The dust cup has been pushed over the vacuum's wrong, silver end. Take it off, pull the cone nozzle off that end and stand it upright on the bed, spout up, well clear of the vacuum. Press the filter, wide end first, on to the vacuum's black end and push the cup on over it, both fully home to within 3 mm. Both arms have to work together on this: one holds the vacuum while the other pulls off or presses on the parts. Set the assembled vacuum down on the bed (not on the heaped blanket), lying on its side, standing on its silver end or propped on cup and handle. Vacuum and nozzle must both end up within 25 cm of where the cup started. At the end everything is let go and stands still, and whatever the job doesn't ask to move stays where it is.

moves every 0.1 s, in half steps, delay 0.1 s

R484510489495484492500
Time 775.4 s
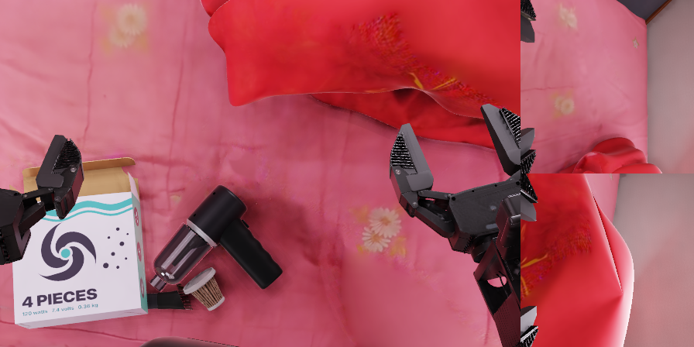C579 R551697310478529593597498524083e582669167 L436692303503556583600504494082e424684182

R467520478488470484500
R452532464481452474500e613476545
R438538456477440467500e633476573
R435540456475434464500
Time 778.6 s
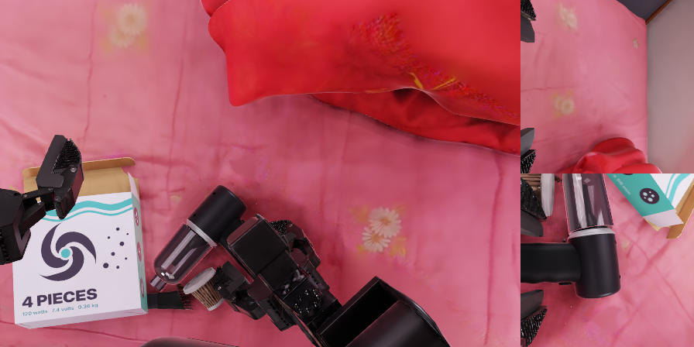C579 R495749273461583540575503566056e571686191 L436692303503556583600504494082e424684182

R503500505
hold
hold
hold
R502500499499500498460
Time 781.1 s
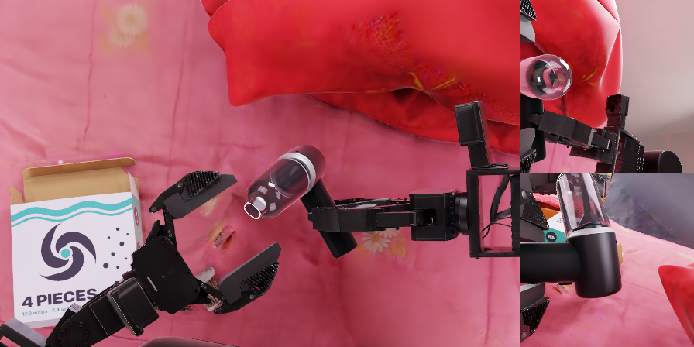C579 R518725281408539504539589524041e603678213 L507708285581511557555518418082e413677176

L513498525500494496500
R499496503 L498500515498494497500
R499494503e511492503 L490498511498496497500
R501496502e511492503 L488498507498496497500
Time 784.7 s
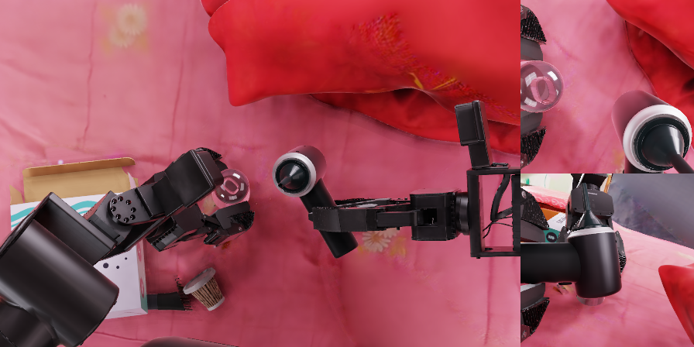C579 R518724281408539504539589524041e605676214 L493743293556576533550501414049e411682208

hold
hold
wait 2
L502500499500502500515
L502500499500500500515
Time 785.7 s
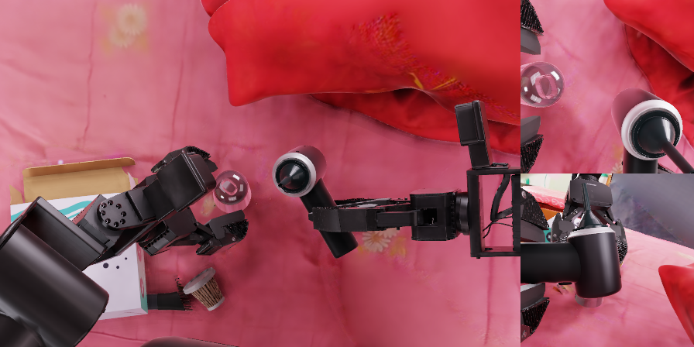C579 R518724281408539504539589524041e605676214 L490735291557575534550502413063e406679204

L503392470526510481500
L523394469535512476500
L533396465535512473500
L531398467535512473500
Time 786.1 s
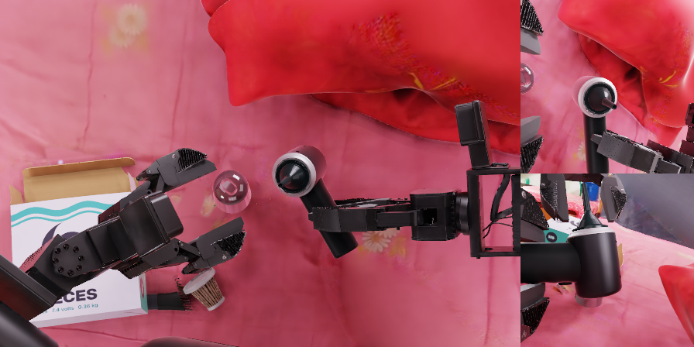C579 R518724281408539504539589524041e605676214 L494712286571555545544515412063e399673194

L538434486526510481500
L546470502516506488500
L542494511507504493500
L531506511
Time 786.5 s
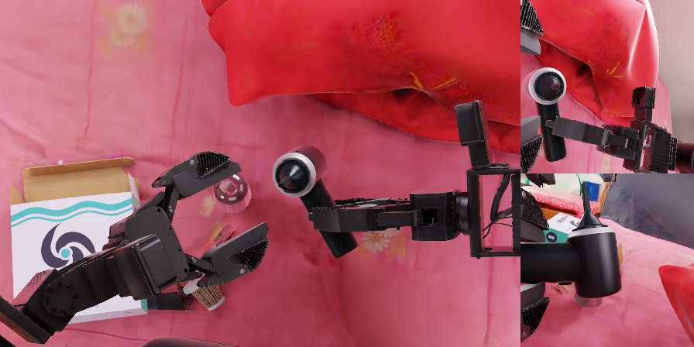C579 R518724281408539504539589524041e605676214 L503703285578541548542523412063e398671189

L514508508
L506502501
hold
hold
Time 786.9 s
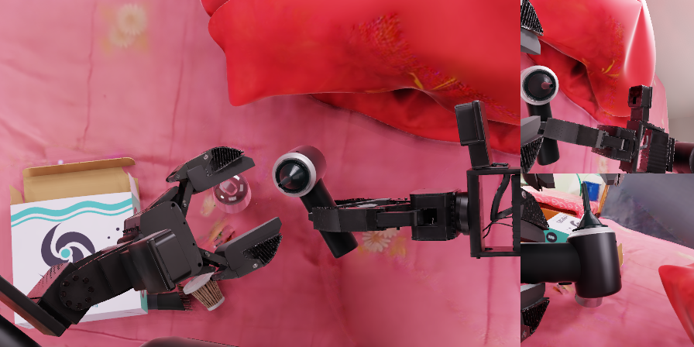C579 R518724281408539504539589524041e605676214 L504704286578540547541523412063e401674191

L514506508500500500460
L528512515500500500460
L530512514500500500460
L525510513500500500461
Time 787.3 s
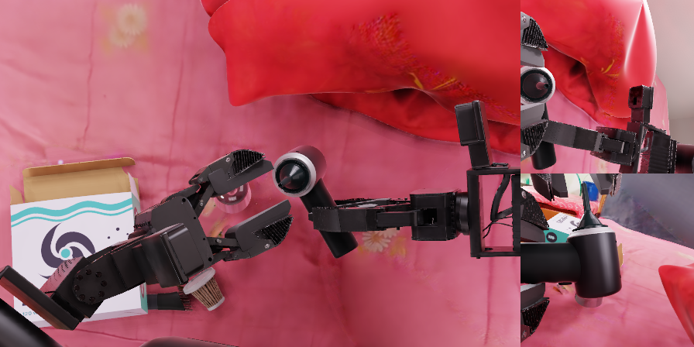C579 R518724281408539504539589524041e605676214 L508706288578540548541523412026e403676193

L514506508500500500474
L507502503500500500486
L503500501500500500494
L501500502500500500494
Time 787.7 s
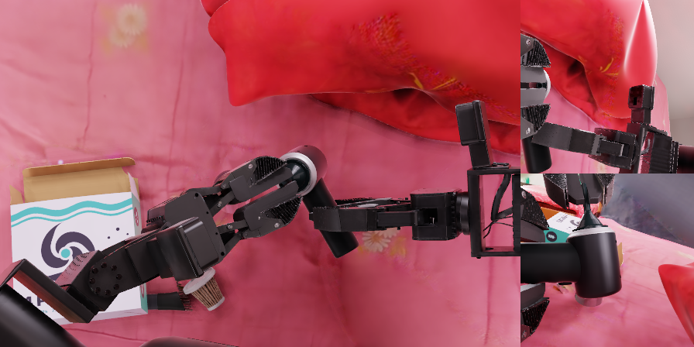C579 R518724281408539504539589524041e605676214 L510707289578541548541523412006e405678194

L501500502500500500494
hold
L498492497
L496484493
L489466486
R501504502 L484450482
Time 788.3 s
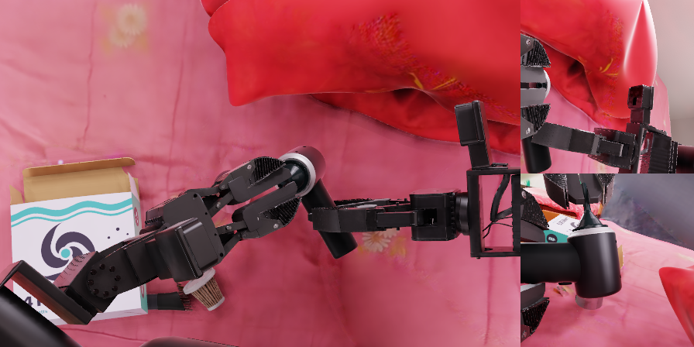C579 R518723281408538503538589524041e605676214 L509704288578541548542523412006e404677195

R502506503 L457488515491498508494
L432538550479494515494
L421566577477490519494
R498496501 L425574580477488519494
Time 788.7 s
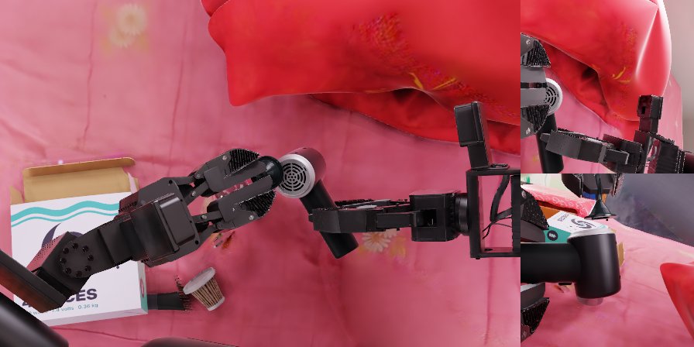C579 R518724281408539504539589524041e605676214 L498709294572553544542516411006e402677200

L429572579478490518494
L433574577477492517494
L433574577476492518494
L433574577476490518494
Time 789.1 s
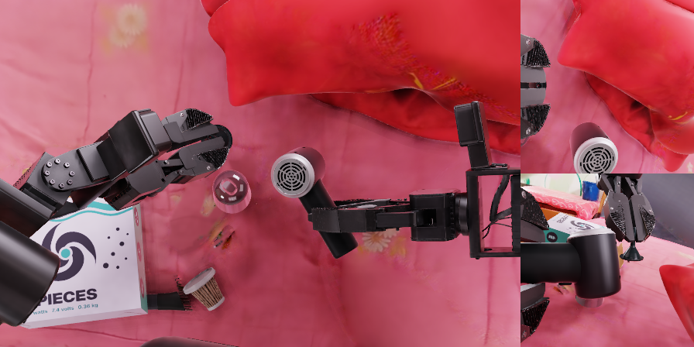C579 R518724281408539504539589524041e605676214 L484725309562569537547506412006e404677214

L450572560482492513494
L464574541489496509494
L485564517493500504494
L493550504
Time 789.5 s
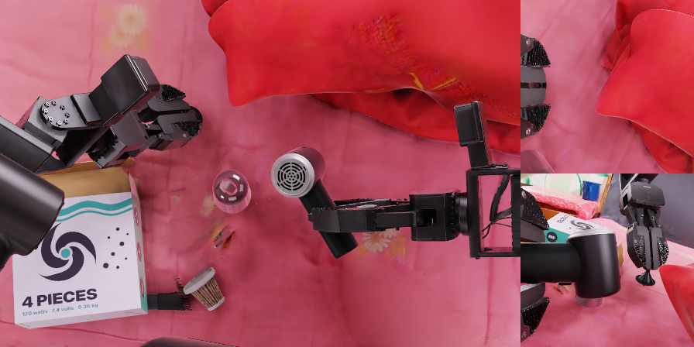C579 R518724281408539504539589524041e605676214 L476740318556576533550501413006e407677223

L499530498
L499522498
L497510499
L499504498
